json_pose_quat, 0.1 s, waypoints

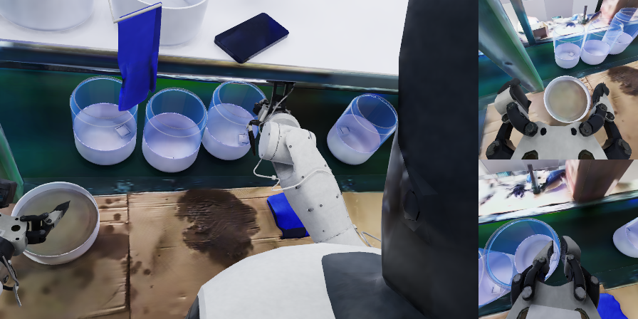R 618 -166 205, 88 -19 -45, -21 -98 0, 14. L 358 353 222, 93 -25 -27, -26 -96 -2, 120. Camera 2 205 879, 52 -31 -80, -17 -95 26
{"right": {"position": [0.618, -0.166, 0.205], "rotation": [0.055, 0.845, -0.089, 0.524], "gripper": 0.014}, "left": {"position": [0.358, 0.353, 0.222], "rotation": [0.072, 0.790, -0.112, 0.598], "gripper": 0.120}}

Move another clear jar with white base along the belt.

{"right": {"position": [0.620, -0.167, 0.211], "rotation": [0.056, 0.839, -0.088, 0.534], "gripper": 0.000}}
